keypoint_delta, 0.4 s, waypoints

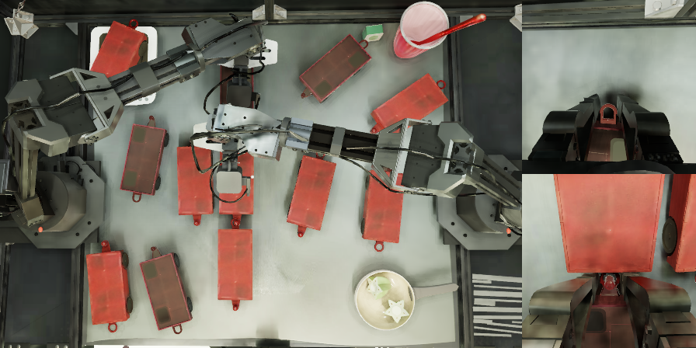R -75 812 131, -1 100 0, -100 -1 1, 20. L -76 817 324, -16 97 19, 99 16 2, 17. Camera 850, -3 100 7, 100 3 0

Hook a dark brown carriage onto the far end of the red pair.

R500499500514501500486500501 L500498500516504500484498499
